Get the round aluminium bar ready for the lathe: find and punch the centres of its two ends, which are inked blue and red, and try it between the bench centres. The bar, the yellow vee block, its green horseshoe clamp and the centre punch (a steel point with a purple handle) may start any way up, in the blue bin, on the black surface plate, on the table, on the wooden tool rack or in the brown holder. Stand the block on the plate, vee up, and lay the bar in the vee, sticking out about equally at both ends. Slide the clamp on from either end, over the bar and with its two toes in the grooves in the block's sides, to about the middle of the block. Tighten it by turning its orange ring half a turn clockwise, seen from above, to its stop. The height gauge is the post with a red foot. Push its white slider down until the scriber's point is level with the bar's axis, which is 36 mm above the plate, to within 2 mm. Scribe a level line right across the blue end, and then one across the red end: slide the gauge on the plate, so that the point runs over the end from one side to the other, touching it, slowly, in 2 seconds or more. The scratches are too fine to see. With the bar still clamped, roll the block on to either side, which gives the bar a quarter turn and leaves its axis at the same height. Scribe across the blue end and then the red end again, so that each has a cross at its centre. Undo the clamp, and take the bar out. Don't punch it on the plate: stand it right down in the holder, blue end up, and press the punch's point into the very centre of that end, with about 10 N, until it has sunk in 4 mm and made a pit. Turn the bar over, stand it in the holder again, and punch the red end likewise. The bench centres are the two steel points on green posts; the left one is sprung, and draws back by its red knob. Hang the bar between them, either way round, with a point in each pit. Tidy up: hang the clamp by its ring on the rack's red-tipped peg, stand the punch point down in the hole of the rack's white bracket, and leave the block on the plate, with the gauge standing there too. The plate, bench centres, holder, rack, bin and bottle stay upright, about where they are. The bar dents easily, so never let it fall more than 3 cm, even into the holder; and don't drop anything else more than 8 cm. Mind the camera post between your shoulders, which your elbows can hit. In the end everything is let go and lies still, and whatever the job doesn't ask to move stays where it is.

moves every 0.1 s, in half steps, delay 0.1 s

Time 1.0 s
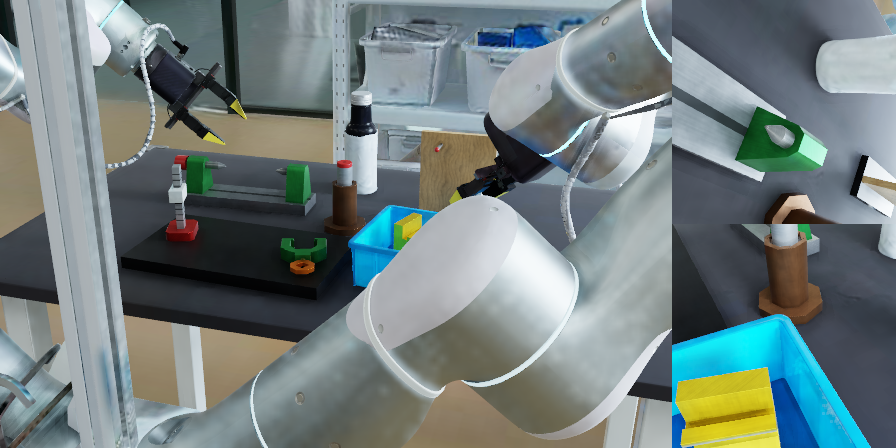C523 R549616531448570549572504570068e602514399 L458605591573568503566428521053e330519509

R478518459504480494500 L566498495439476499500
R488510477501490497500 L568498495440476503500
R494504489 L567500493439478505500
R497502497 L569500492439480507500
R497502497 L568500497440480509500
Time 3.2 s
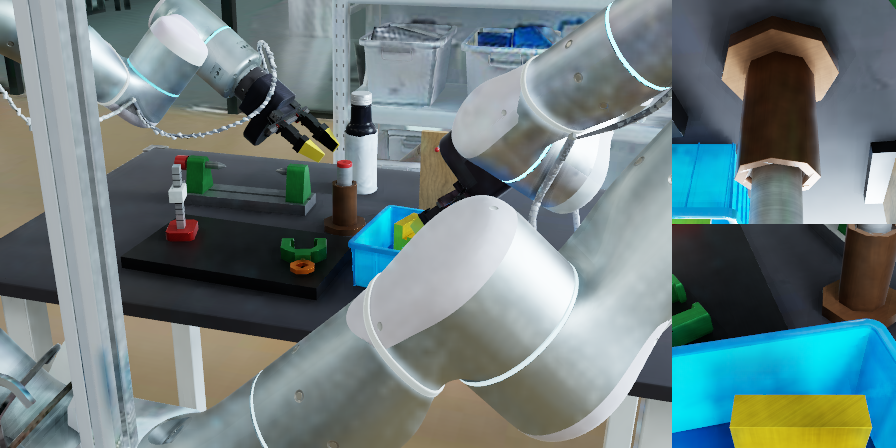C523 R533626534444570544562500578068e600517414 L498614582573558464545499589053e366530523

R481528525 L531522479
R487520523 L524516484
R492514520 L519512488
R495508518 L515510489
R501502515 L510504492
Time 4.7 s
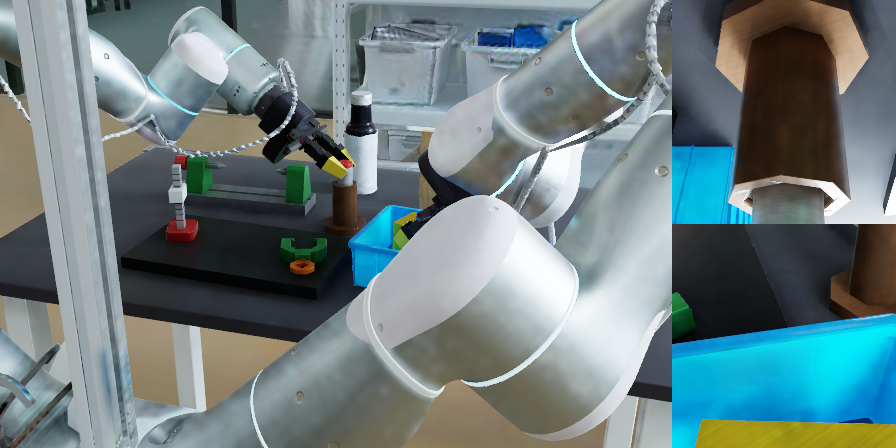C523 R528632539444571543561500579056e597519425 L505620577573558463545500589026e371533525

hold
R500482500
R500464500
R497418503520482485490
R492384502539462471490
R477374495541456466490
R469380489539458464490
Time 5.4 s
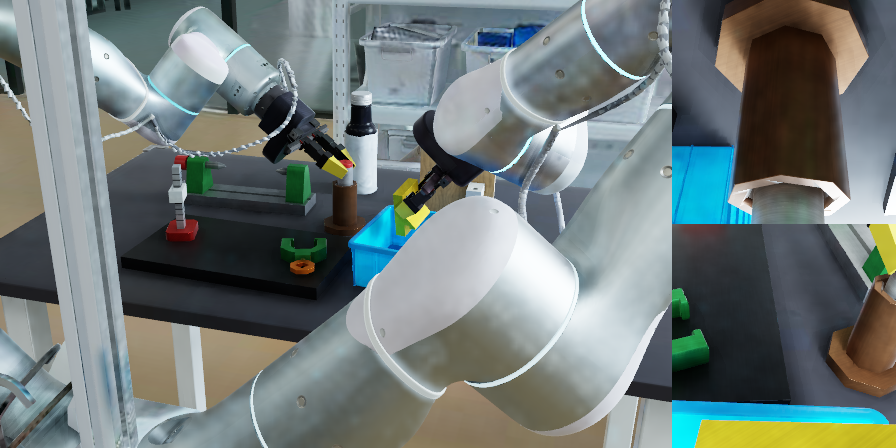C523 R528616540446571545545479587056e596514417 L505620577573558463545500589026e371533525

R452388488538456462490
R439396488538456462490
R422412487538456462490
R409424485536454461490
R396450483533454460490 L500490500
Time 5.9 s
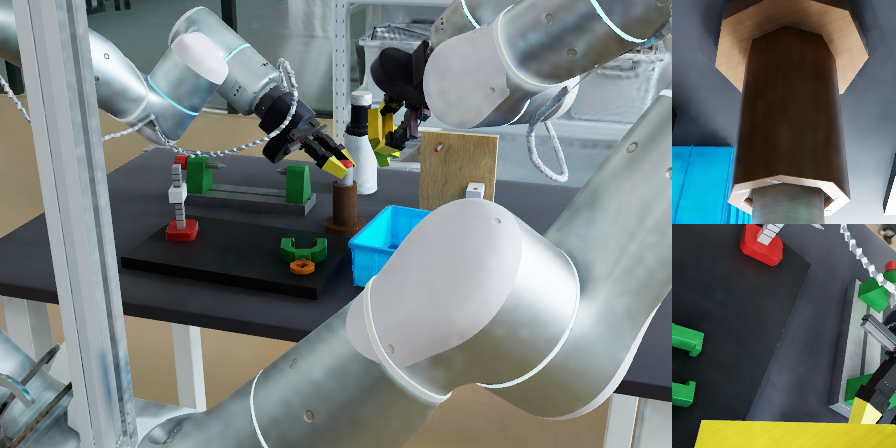C523 R514590540453572551496441580056e592507408 L505620577573558463545500589026e371533524

R388462484535454459490 L500478500
R383498483533454458490 L500462500
R385522483528456457490 L501448502
R395552488526456456490 L499432504
R402562496528456455490 L497422505
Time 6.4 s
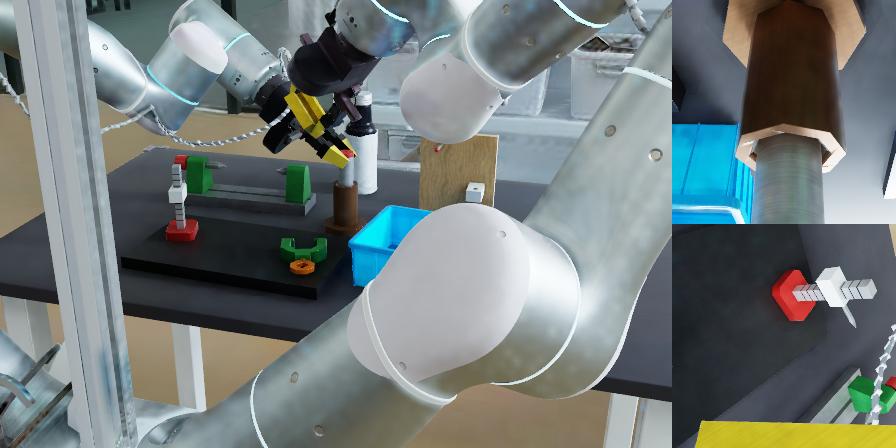C523 R485583536457571556444431546056e582501416 L505614577572558462545501589026e370530523

R420578507529458455490 L498416507
R428588511529458455490 L498414507
R439598512528458455490 L464430493532514494490
R444604508526458456490 L428444479561528487490
R455614504526458456490 L402464463565532487490
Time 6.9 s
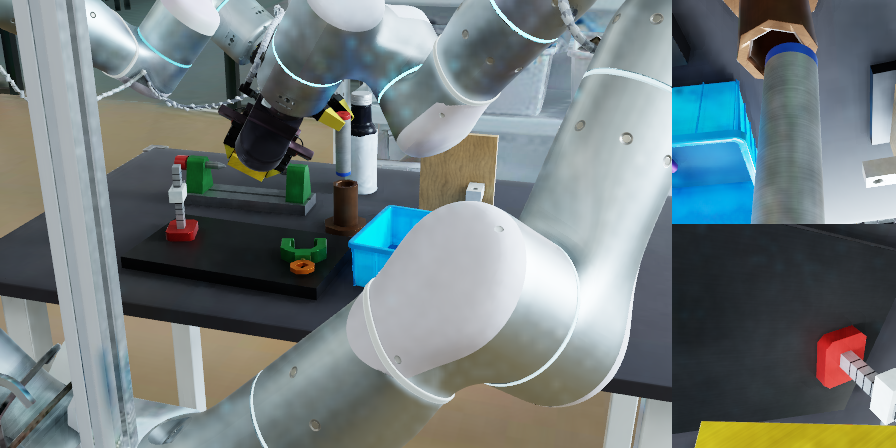C523 R466603536465572560410457499056e574506436 L502597576572561466552485584026e365522518

R463618502525458454490 L392482453564534490490
R475624502523458453490 L390498447561536493490
R484624501521458453490 L392504445559536495490
R494588500510476474490 L392506447560538497490
R501550502500496494490e511540528 L393508449561538499490
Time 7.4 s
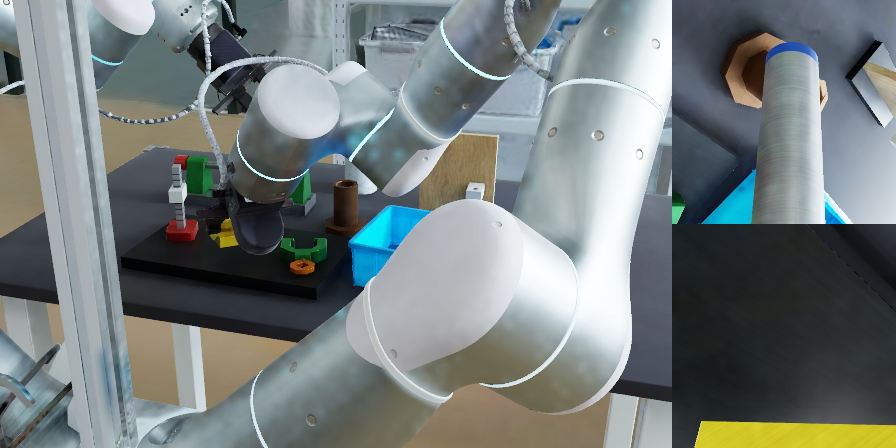C523 R459630535470571564409499458056e566516453 L477596567568571484571441537026e341511505

R501522504e523534513 L392510451559538502490
R499516496 L391512449559540506490
R498510494 L394512450559542508490
R499504496 L392512453557542509490
Re517514501 L390514454554542512490
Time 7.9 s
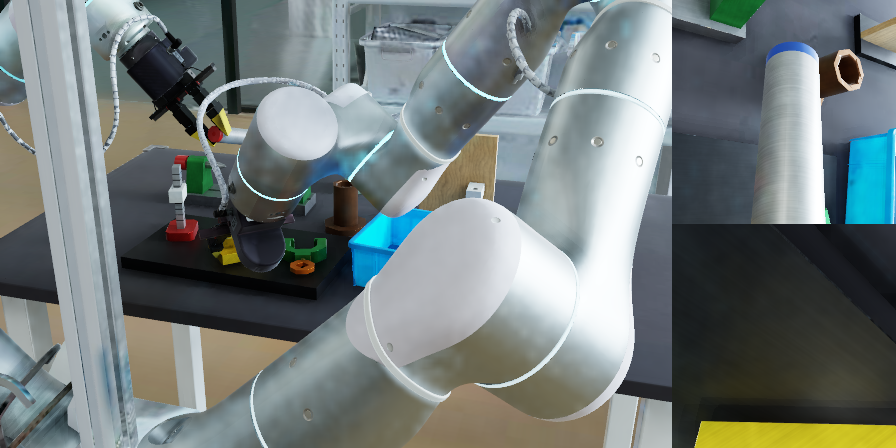C523 R460635536471571564409500458056e568522456 L453599556562578501575441469026e321506489

Re520518502 L390516454555540514490
R498502492 L391514455556542516490
R497504490 L390516452553542521490
R498502492 L403512460544534519490
R499500496 L416506468537530515490
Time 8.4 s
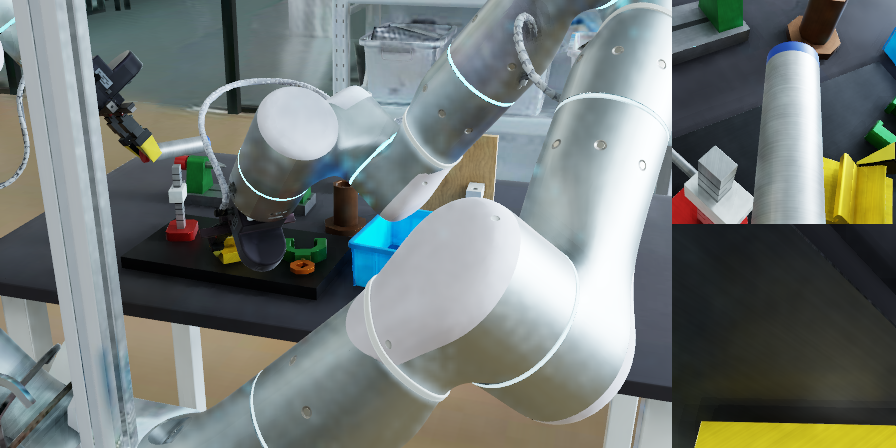C523 R460635536471571564409500458056e570523456 L428602545554582518556481419026e307503469

Re519518500 L438504476527522512490
Re521520501 L454504481518512509490
R499504496 L476502491509506503490
L489500497
L495502497
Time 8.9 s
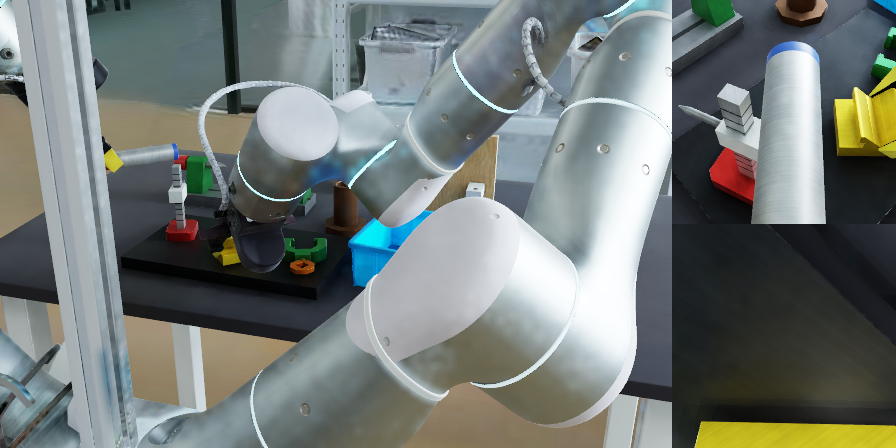C523 R460636536471571564409500458056e573525457 L417603541551582526543502410026e303502456

hold
hold
hold
hold
hold
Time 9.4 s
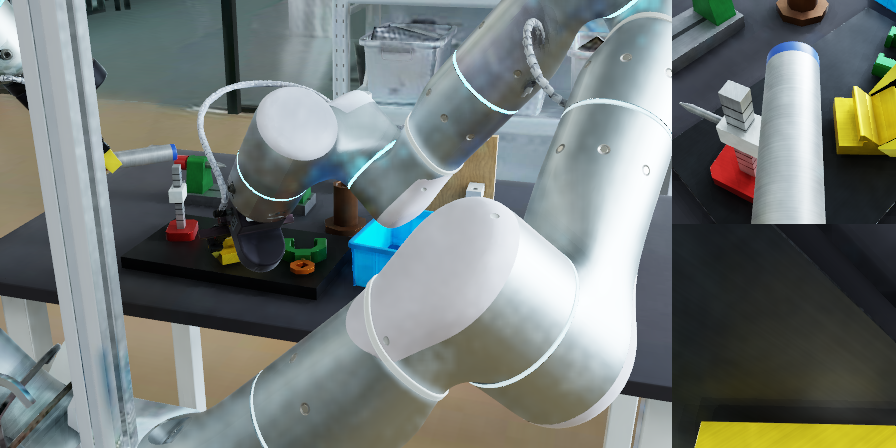C523 R459635536471571564409501458056e573526457 L416603540551582526543501410026e303502455

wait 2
R500502500
R500506500
R500508500
R500508500
R501506502e514518504
R501508504e516522503
R502510499
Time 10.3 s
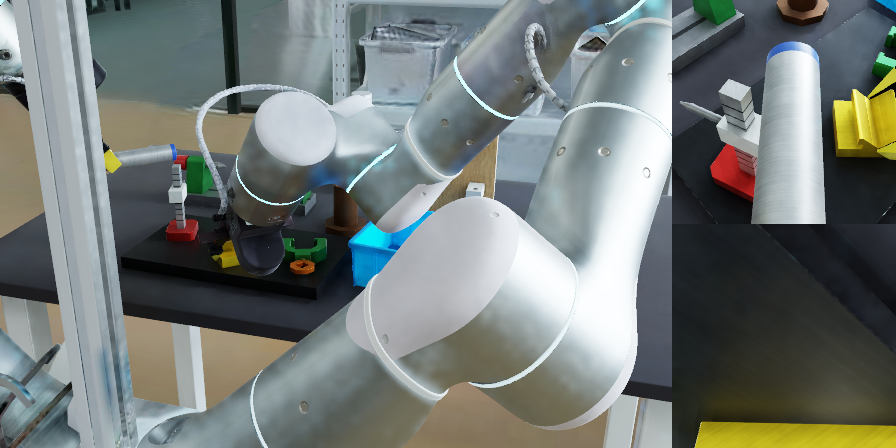C523 R459637536471571564409501458056e574528457 L416603540551582526543501410026e303502455

R500500500
hold
R500500500
hold
hold
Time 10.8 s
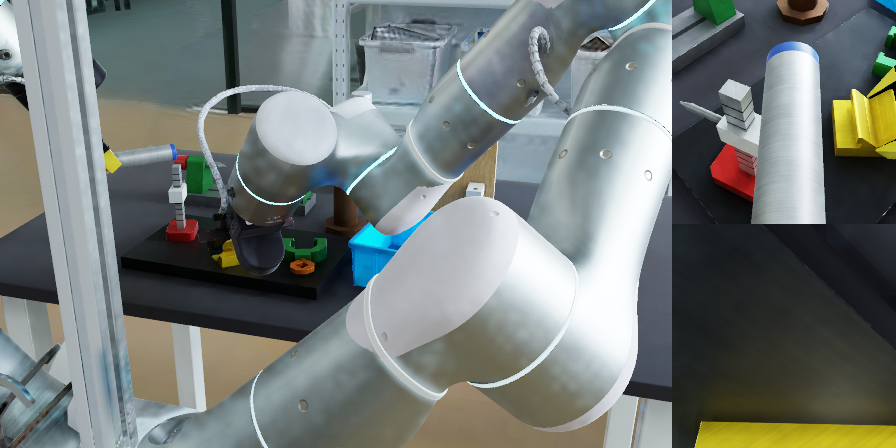C523 R459637536471571564409501458056e575529458 L416603540551582526543501410026e303502455

R501500497500500500516
R501500497500500500516
R499500498500500500514
hold
hold
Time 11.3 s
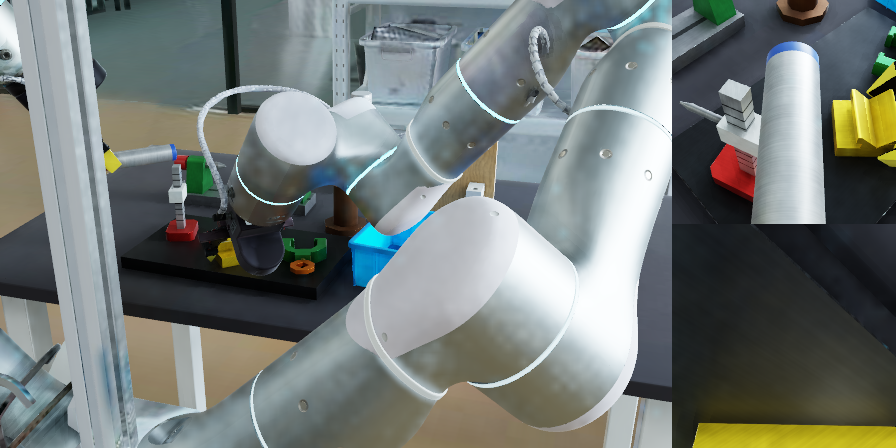C523 R459637536471571564409501458070e575529457 L416603540551582526543501410026e303502455

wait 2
R505490490
R510478480
R513470475
R513468475
R512476479485520511513
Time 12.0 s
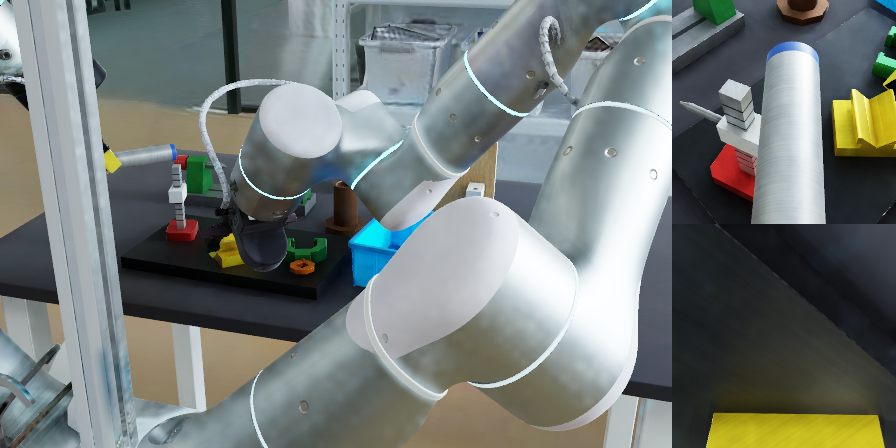C523 R461633532471571564409500458071e576525454 L416603540551582526543501410026e303502455

R512482484469542521513e493468479
R510484484463550522507
R503484476463554522500
R501482479469554521500
R500482479472550517500
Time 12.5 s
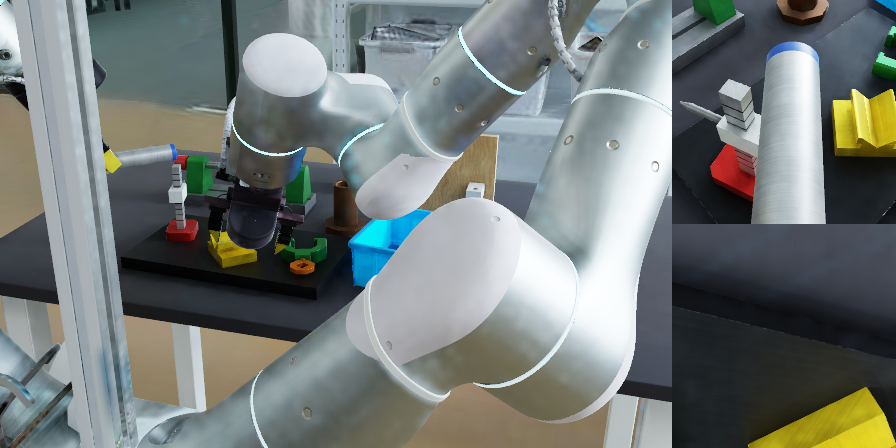C523 R466630530482584551403476505083e574517449 L416603540551582526543501410026e303502455

R503484482474554517500
R505484484476558516500
R503482484478562518500
R506482487480568517500
R507484489484566516500
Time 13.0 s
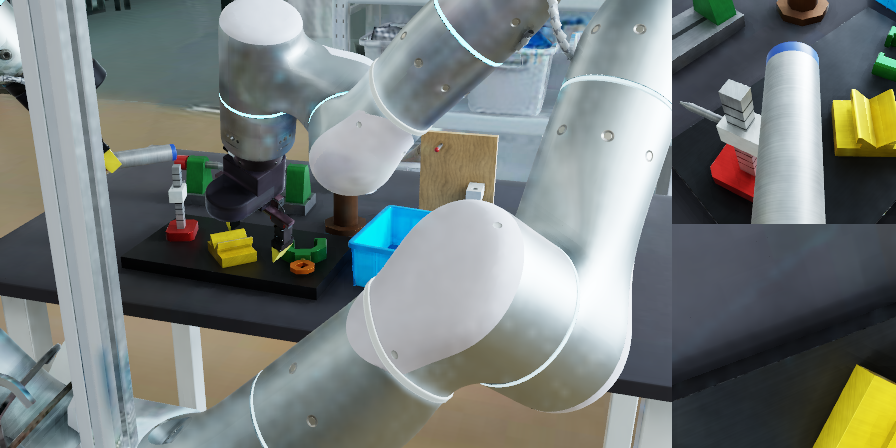C523 R470629526493593536429470563083e569510445 L416603540551582526543501410026e303502455

R507482496488564514500e477474487
R511482501492566515500e478474484
R515480508497572516500
R519484506501574516500 L513508496
R521486508504572518500 L527518491
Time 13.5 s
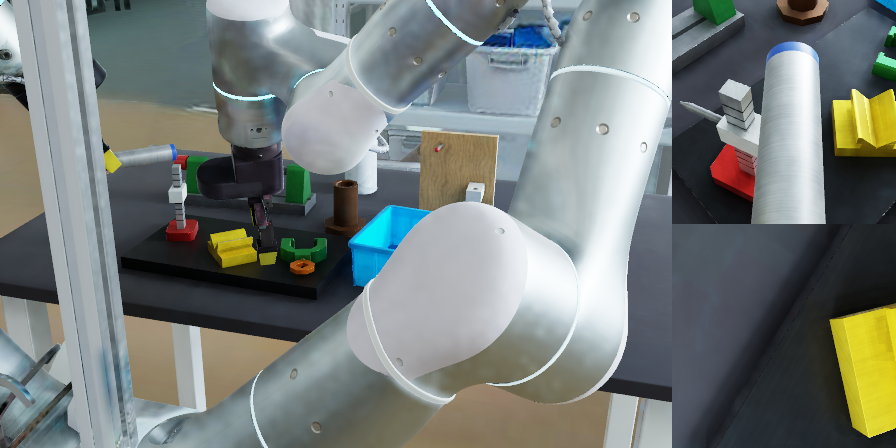C523 R473627523499596529489471595083e565505442 L416603540551582526543502410026e303502457

R524490503504572520500 L547534483
R526496496507572521500 L562542478
R525498494509572522500 L581554472
R527500491510572524500 L595564469
R527500493511568526500 L589562471e588502610
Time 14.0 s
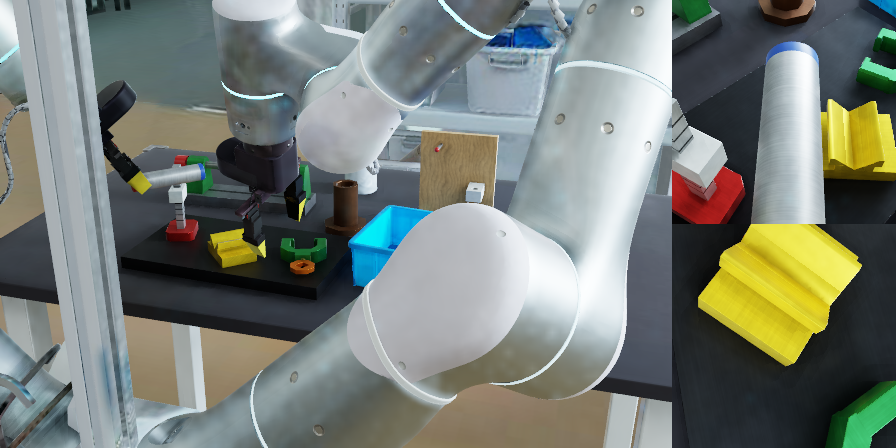C523 R479625523502594535559471575083e566503437 L430612536551582527545501411026e309504472

R525500494513564527500 L577554477e596494589
R527500493514562529500 L553546481
R529502493512562532500 L537536486
R530502495510554530500 L520518496
R525502494509546527500 L508508499
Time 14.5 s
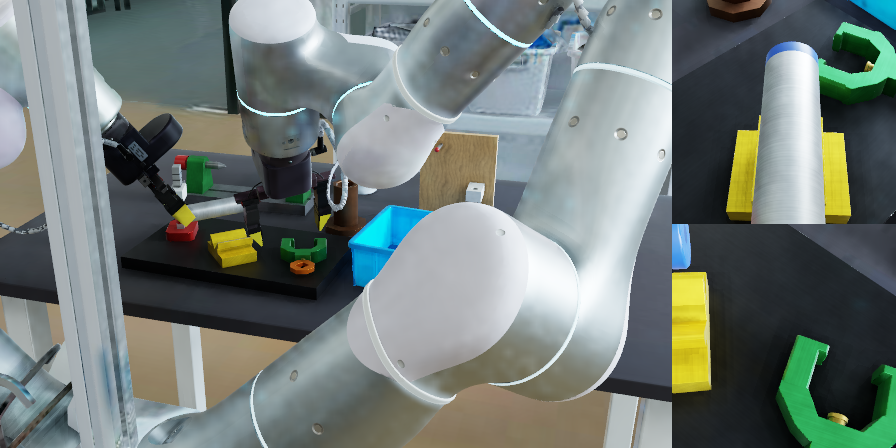C523 R483623522500589546597488523083e571503433 L444622531551582526543501410026e325504490

R520502496506534519500e522506489
R513502496504522511500
R508502499502510506500
R504502499
R504502501
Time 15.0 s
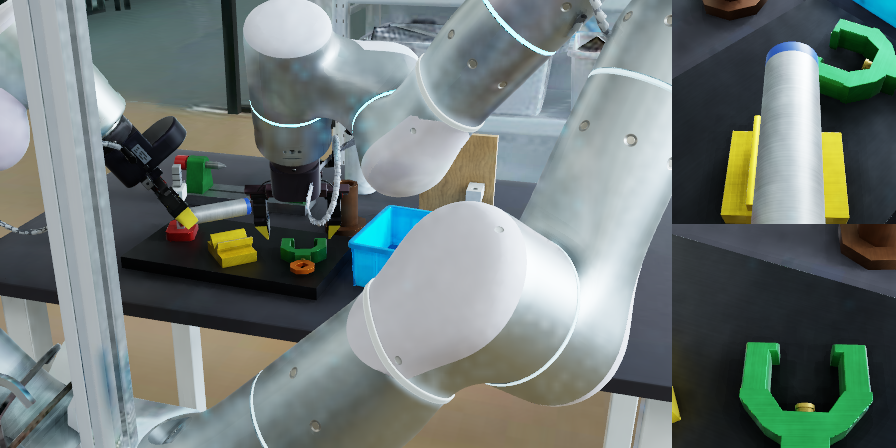C523 R486623521499586551600500501083e576504431 L445622531551582526543501410026e327504491

hold
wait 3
L508512504
L516524510
L518534511
L516532510
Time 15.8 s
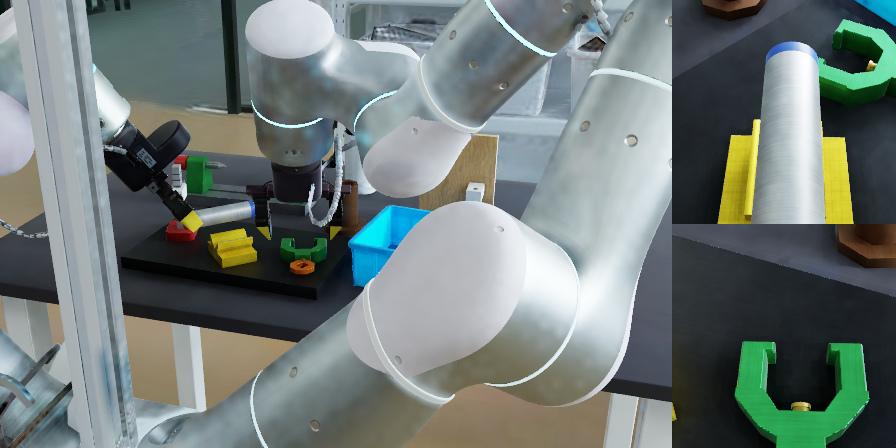C523 R487624521499586551600500500083e576504431 L447625532552582526543501410026e330505494

L513526508
L511522507
L510518505
L508514504
L505510503
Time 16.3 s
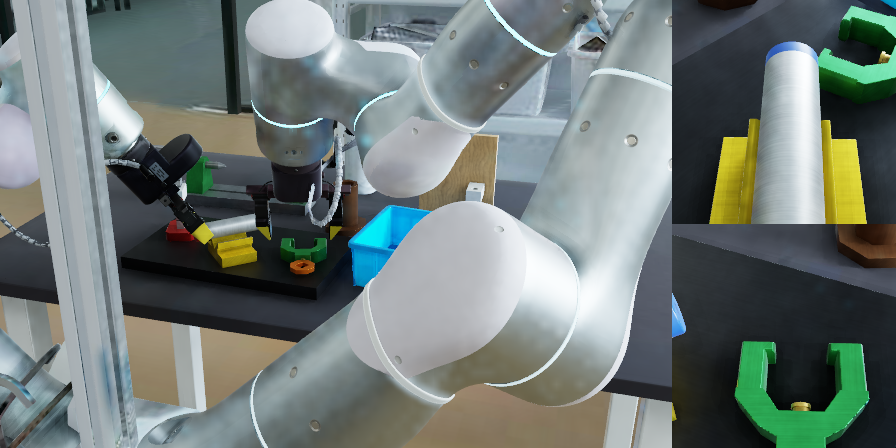C523 R487624521499586551600500500083e576504431 L450630534551582526543501410026e336507500

L501510502
L500512500
L500512500
L498512501
L498506501
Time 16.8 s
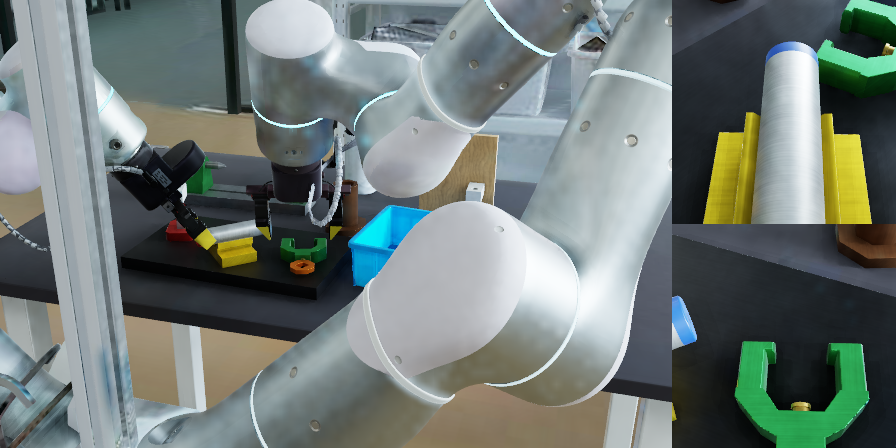C523 R487624521499586551600500500083e576504431 L450632534551582526543502410026e339507501

hold
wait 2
R499504511 L498502501500498500517
R500506521 L497504503500498500517
R502512539 L497504503501500502513
R505512555
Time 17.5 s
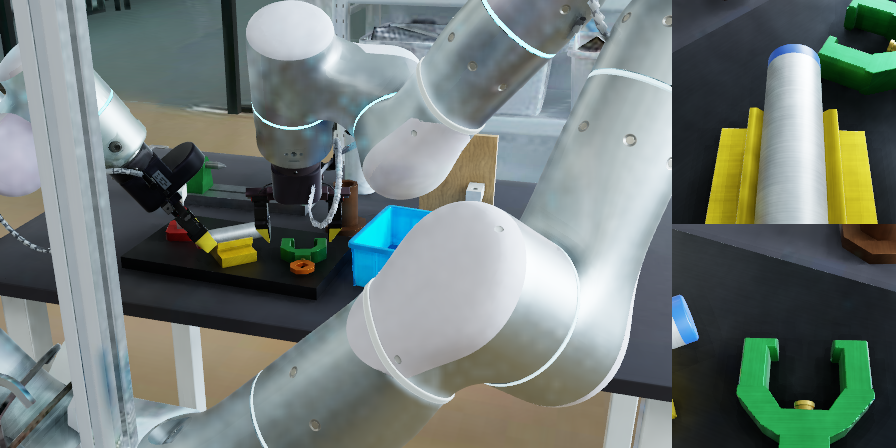C523 R486625522499587550600501501083e575505433 L450633535551582526544502410040e340507502

R506524565
R504536572
R506542559
R505540542
R503532528
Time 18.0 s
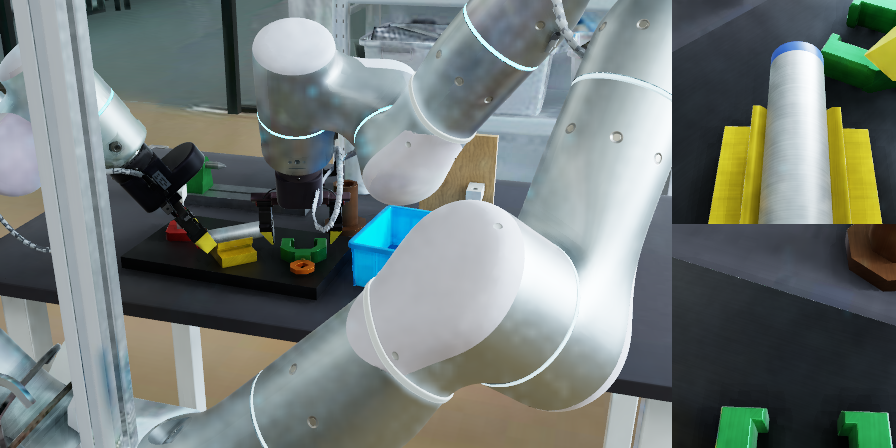C523 R487632534499586550600501501083e572510442 L450633535551582526544502410040e340507502

R502526525
R502518520
R504514518
R502506514
R502500512
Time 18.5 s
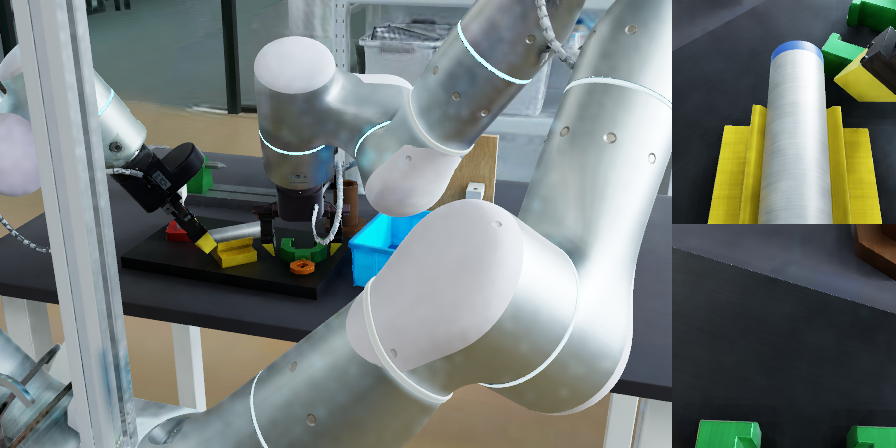C523 R487638537499587550600500501083e571513447 L450633535551582526544502410040e340507502

R501496510502500499460
R501496510502500499460
R501496510503502501460
R501496510503502501460
R501496508502500499460
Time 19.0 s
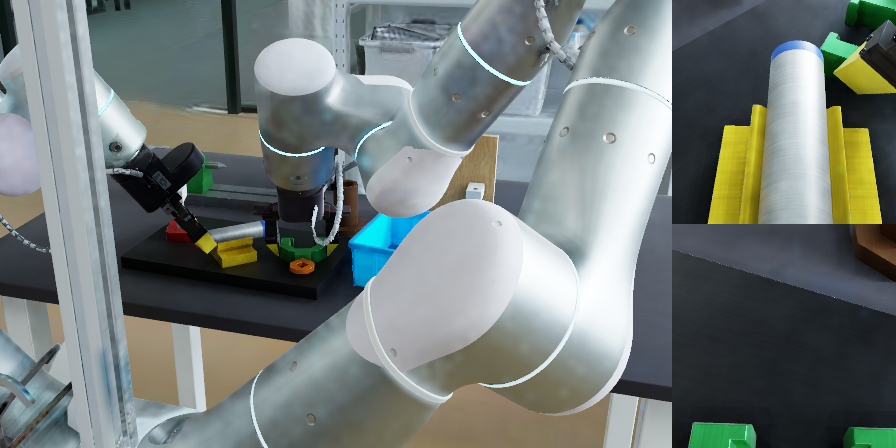C523 R487638538499586550600501501071e571513447 L450633535551582526544502410040e340507502

R499496504
hold
hold
hold
R500482500 L511510501503502495540
R500464500 L520520504505502490540
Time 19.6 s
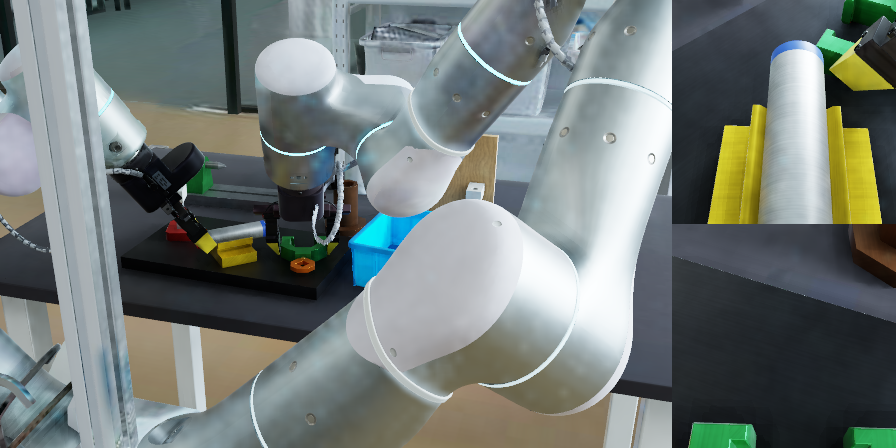C523 R488637539499586551600500501071e570513447 L450633535552581527544502410047e341508502

R497458499481506506490 L516530505503502495529
R492464490461512510490 L510530505500502500511
R483464493462514512490 L508516506
R473456500466514511490 L506512504
R472458505464518512490 L503506503
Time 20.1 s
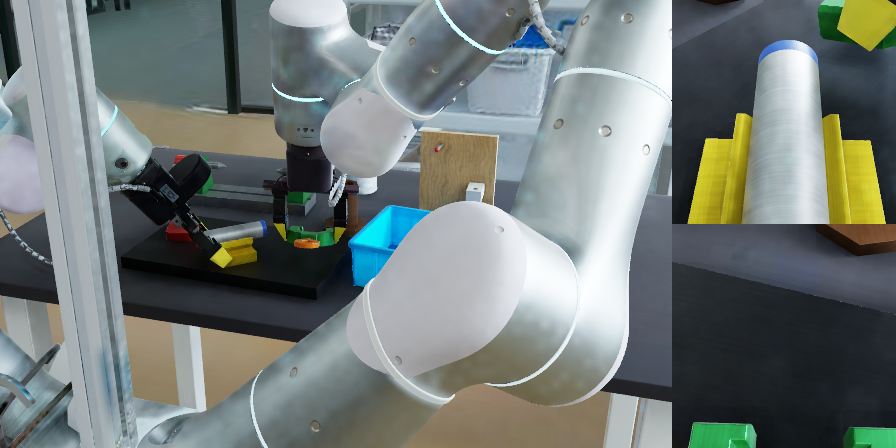C523 R490632537498597526599504489071e566508444 L454638536555579527543502410083e348511507

R472456511464520512490
R472456517464522512490 L500500500500500500460
R477462520461526510490 L500500500500498500460
R480468523463530510490 L500500500500498500460
R483472525465532509490 L500500500501502502460
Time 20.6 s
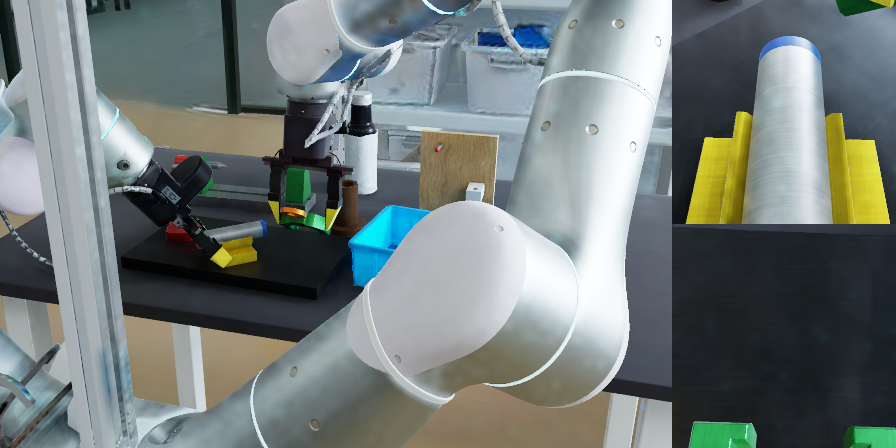C523 R487625535493599489594503467071e561511450 L454638536555579528543501410072e349511508

R488478521463534510490 L500500500500500500460
R490482522463538510490
R493486523466542511490e478532537
R492490521466544513490e489532531
R499492521471544516490
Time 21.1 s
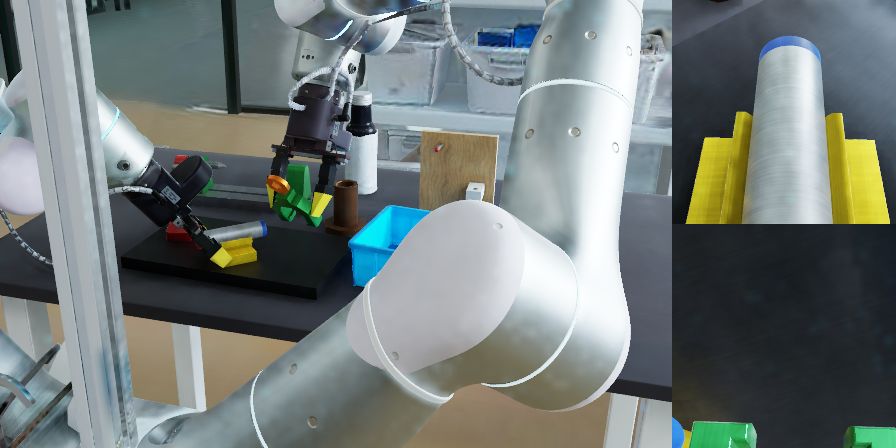C523 R484620536476589460578493438071e556518459 L454638536555579528543502410072e349511508

R500492521475544521490
R499490517481540525490
R495488518484536528490
R486490521488532533490
R481494525491528537490
